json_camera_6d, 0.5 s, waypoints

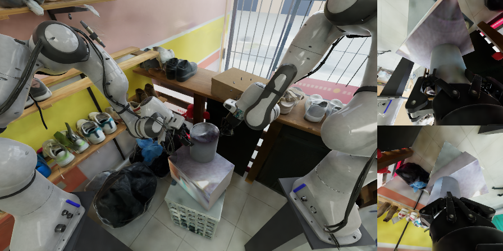R 181 50 907, -38 64 67, 14 75 -64, 0. L 14 78 906, 58 54 61, -14 -67 73, 88. Camera 624, -2 -73 -69
{"right": {"position": [0.181, 0.050, 0.907], "rotation": [0.916, 0.150, 0.373, 0.139, 0.752, -0.645], "gripper": 0.000}, "left": {"position": [0.014, 0.078, 0.906], "rotation": [-0.799, 0.511, 0.315, -0.142, -0.671, 0.728], "gripper": 0.088}}

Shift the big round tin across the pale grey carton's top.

{"right": {"position": [0.148, 0.047, 0.895], "rotation": [0.892, 0.177, 0.417, 0.146, 0.759, -0.634], "gripper": 0.000}, "left": {"position": [0.040, 0.065, 0.897], "rotation": [-0.771, 0.537, 0.344, -0.144, -0.672, 0.727], "gripper": 0.089}}
